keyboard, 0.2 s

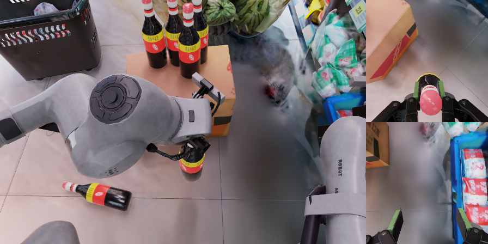R 370 609 335, 1 88 47, 100 0 -1, 87. L 4 578 316, 31 89 33, 69 2 -72, 31. Camera 987, -4 85 52, 100 5 0

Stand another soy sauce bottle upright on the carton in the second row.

L> a22 r32 w36 q6 x30
